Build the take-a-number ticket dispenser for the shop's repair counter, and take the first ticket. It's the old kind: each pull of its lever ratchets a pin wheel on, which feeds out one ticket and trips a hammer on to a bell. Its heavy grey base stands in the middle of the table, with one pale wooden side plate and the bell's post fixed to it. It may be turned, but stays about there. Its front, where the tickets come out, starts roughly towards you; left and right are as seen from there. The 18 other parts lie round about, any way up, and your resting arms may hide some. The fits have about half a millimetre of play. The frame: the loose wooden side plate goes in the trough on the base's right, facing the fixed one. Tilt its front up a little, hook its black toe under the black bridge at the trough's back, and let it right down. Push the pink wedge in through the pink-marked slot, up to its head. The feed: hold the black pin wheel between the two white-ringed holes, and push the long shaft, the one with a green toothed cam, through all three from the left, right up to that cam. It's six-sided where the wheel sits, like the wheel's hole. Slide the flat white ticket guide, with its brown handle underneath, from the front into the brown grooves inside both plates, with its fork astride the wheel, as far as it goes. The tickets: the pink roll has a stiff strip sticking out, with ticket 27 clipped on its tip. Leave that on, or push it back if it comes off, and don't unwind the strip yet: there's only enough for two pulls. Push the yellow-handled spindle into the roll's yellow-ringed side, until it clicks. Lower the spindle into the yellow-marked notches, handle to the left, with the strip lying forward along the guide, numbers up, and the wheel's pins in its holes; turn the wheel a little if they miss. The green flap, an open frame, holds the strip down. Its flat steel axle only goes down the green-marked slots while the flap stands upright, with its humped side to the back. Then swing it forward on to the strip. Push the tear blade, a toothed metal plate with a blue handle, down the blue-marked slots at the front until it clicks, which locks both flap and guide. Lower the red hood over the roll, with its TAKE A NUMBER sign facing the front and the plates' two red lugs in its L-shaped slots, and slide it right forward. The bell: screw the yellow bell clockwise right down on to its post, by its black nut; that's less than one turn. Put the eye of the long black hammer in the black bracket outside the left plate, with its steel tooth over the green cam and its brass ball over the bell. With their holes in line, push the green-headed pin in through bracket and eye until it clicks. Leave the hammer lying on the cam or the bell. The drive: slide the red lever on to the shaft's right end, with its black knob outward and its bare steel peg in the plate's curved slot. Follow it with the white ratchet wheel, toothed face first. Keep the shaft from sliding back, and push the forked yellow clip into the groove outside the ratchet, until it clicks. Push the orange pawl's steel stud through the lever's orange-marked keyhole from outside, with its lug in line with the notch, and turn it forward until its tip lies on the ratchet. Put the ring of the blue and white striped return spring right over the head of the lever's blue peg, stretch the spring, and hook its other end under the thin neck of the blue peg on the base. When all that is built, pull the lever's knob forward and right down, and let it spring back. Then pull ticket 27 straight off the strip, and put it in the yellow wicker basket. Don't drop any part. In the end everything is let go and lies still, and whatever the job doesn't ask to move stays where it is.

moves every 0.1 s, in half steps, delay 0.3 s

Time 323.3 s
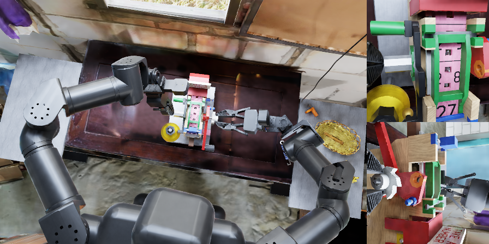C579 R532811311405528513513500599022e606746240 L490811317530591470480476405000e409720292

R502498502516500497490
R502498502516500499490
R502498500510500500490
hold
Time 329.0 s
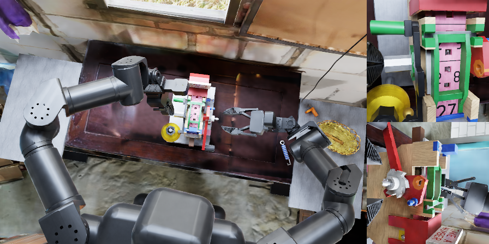C579 R540809310406531513513496599046e610742237 L490811317530591470479476405000e409720292

R611514455481510457500e539448421
R610508457481510457500
R610510457483512457500
R610510457483512457500
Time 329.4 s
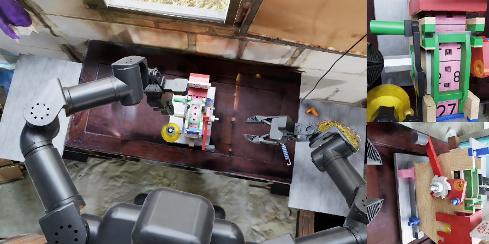C579 R565814300422561513521506598046e620729223 L490811317530591470479476405000e409720292

R611516453481510457500
R612514457481510457500
R613516454481512455500
R611516455481512455500
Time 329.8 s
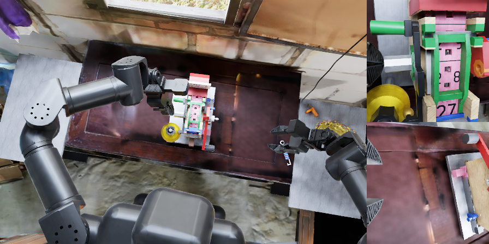C579 R587817292443582510531510595046e624722212 L490811317530591470479476405000e409720292

R609516455481510457500
R611516455481510457500
R615518452481512457500
R613518452481512457500
